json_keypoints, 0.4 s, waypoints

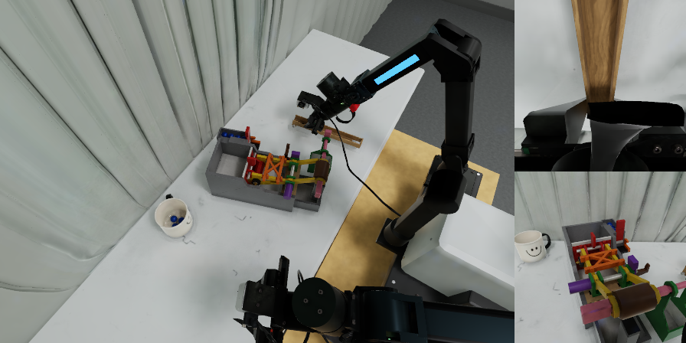R 443 -247 49, 51 10 -85, -18 98 1, 30. L 261 379 281, 77 37 -52, -42 91 1, 44. Camera 192 420 874, 30 -42 -86, -83 -56 -1
{"right": {"points": [381.7, -258.5, 151.5, 447.2, -271.4, 48.7, 438.5, -222.3, 49.1]}, "left": {"points": [169.0, 335.0, 344.2, 247.7, 408.0, 281.7, 274.8, 349.7, 280.9]}}

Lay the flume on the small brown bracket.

{"right": {"points": [432.3, -211.8, 296.3, 495.4, -210.7, 193.8, 492.1, -191.0, 193.9]}, "left": {"points": [169.0, 335.0, 344.1, 247.6, 408.4, 281.6, 275.1, 349.3, 280.8]}}
